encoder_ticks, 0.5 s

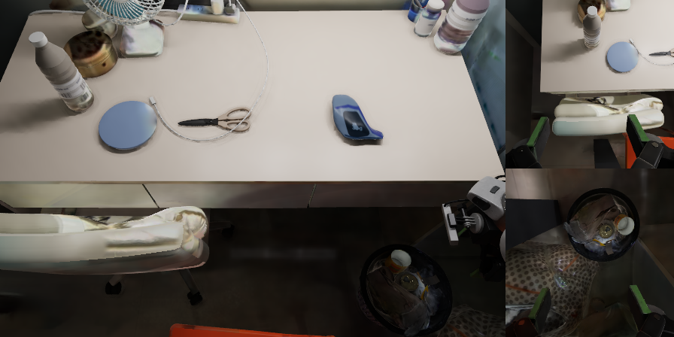R joints -23 30 -1 -156 -34 177 -73, 290 -467 645, -16 3 -99, 99 -6 -16, 90. L joints 6 -63 7 -160 2 127 12, 353 452 1144, 50 2 -86, 1 -100 -1, 90. Camera 92 2 1445, 46 2 -89, 1 -100 -1
1788,2393,2039,269,1658,4065,1212,90,2113,1335,2128,228,2072,3498,2179,90

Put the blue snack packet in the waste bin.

1539,1972,2410,172,2130,3765,861,91,2113,1335,2128,228,2072,3498,2179,90
